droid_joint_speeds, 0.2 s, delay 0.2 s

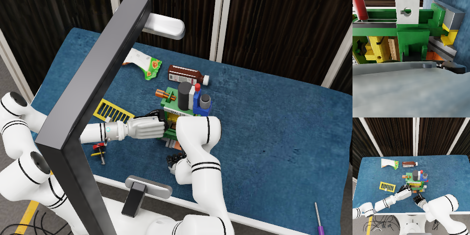R joints 109 -98 -23 -102 -4 36 -186, 395 -37 65, 97 24 -1, 0 -1 -100, 32, tips -14 76 140, -26 124 139, -27 81 80, -45 84 77, -63 89 72. L joints -45 -86 -9 -87 111 51 89, 414 56 176, 86 -2 -51, -3 -100 0, 14, tips 11 84 137, 24 117 135, 30 85 81, 49 88 78, 67 93 74. Camera -295 -242 1502, 47 16 -87, 31 -95 0

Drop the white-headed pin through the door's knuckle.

[0.00, 0.00, 0.00, 0.00, 0.00, 0.00, 0.00, 0.91, 0.000, 0.000, 0.000, 0.000, 0.000, 0.000, 0.000, 0.000, 0.000, 0.000, 0.000, 0.000, 0.000, 0.000, 0.000, -0.01, -0.07, 0.03, 0.13, 0.04, 0.04, -0.05, 1.00, 0.000, 0.000, 0.000, 0.000, 0.000, 0.000, 0.000, 0.000, 0.000, 0.000, 0.000, 0.000, 0.000, 0.000, 0.000]
